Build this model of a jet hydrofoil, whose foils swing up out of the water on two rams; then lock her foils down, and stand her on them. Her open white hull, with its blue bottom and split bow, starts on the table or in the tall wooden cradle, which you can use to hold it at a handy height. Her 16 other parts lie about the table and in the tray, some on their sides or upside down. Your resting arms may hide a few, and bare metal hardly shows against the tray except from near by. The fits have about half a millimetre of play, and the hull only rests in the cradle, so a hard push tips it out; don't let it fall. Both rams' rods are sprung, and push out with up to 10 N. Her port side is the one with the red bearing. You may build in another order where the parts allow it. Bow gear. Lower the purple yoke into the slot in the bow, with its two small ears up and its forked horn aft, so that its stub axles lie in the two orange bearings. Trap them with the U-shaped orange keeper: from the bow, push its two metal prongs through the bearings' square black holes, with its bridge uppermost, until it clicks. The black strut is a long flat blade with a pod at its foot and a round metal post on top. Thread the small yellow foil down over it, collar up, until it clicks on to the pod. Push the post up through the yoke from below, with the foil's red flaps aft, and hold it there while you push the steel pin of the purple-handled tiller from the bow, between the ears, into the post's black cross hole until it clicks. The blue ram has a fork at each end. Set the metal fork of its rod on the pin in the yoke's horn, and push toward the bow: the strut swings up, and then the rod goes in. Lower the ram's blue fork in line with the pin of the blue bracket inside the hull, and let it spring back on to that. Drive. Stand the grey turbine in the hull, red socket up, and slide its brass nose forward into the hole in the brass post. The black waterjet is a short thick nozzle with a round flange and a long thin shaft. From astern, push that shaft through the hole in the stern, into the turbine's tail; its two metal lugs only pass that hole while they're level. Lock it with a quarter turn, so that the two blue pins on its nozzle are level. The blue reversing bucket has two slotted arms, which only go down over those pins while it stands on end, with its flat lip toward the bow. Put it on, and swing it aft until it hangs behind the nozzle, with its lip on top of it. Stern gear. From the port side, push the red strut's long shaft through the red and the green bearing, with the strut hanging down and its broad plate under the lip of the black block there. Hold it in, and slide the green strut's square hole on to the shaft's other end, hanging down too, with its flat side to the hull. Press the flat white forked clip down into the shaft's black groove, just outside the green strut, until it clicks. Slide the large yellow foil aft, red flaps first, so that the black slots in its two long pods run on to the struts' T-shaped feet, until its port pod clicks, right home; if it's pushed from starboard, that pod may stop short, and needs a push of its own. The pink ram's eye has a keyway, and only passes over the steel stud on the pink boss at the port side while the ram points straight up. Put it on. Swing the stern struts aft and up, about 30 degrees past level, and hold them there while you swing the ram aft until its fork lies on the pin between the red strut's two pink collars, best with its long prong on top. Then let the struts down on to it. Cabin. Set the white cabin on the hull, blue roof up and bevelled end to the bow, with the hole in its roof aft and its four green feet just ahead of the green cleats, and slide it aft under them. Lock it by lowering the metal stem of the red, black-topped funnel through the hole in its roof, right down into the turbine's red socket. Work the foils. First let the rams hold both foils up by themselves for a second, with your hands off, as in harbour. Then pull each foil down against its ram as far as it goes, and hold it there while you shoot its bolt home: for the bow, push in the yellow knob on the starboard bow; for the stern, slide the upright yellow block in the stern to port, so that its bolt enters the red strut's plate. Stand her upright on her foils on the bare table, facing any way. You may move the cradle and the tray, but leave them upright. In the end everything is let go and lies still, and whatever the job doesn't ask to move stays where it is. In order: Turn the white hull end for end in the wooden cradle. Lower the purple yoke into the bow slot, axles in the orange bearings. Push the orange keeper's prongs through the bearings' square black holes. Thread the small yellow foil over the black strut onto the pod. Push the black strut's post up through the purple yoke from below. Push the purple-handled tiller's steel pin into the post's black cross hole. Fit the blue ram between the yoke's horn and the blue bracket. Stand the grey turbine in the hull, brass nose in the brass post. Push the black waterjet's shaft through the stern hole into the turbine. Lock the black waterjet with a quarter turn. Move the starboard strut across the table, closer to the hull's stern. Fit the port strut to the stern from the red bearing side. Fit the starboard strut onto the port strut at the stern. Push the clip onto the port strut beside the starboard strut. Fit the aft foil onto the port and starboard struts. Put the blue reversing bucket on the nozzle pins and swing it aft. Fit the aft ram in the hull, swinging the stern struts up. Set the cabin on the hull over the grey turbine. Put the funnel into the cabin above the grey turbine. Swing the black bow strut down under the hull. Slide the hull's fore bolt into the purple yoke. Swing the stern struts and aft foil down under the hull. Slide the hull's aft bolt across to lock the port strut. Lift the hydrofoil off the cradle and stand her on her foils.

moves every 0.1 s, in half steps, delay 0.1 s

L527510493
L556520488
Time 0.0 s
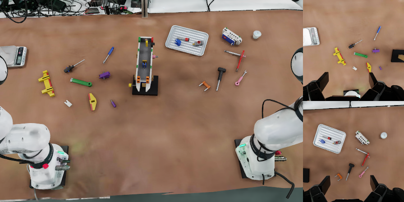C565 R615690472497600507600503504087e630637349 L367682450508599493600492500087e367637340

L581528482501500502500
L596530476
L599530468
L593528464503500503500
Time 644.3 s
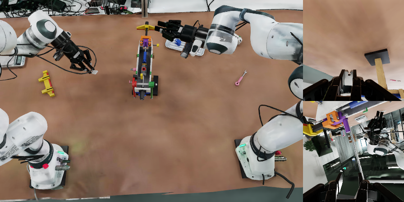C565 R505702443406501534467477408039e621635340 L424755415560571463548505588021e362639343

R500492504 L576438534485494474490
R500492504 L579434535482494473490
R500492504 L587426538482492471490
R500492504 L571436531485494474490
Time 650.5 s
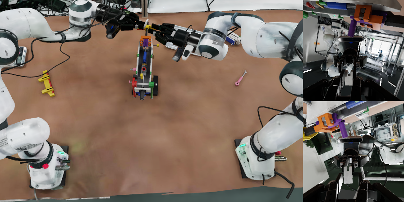C565 R497706443407496536466477409039e616638346 L491708448594501465534523591021e359670380

R471500518 L497496499
R468500517 L496496502
R472502516 L496496502
R476504516 L496496500
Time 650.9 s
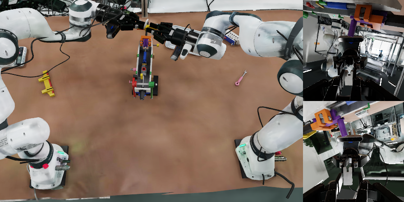C565 R495706444407495536466477409039e615638347 L491708448594501465534523591021e359670380

R482506514 L497496499
R484506513 L497496499
R486504512 L497496499
R486504512 L497496499
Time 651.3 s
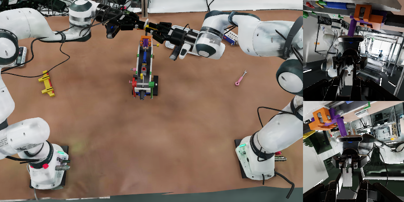C565 R494706445407494536466477409039e614639348 L491708448594500465534523591021e359670380

R486504512 L497496499
R486504512 L497496499
R486504512 L496496500
R487504512
R490504508
R496504506
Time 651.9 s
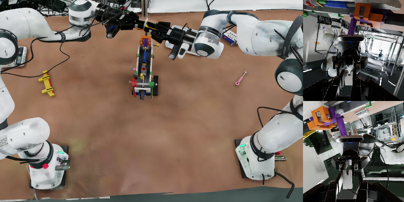C565 R493706445407495536466477409039e614639349 L491707448594500465534523591021e359671380

R502502504
R505500502
R507498501
R507498501
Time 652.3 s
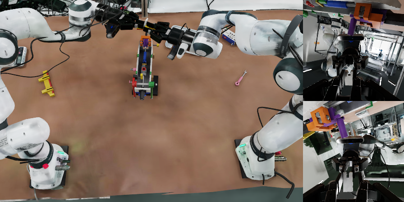C565 R492707446407495536466477409039e613640350 L491707448594500465534523591021e359671380

R506498500
R504498498
R503498497
R503498497
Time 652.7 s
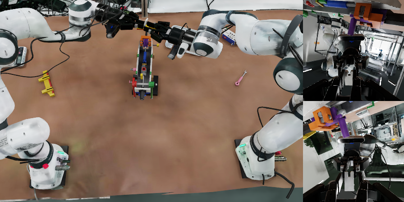C565 R492707447407495536466477409039e613640350 L491707448594500465534523591021e359671380

R503498497
R503498497
R502498495
R502498495
R502498495
R503498497
R503498497
R503498497
R503498497
R502498495
R502498495
R503498497
R503498497
R503498497
R503498497
R503498497
R503498497
R503498497
R503498497
R502498495
R502498495
R502498495
R503498497
R503498497
R503498497
R503498497
R503498497
R503498497
R503498497
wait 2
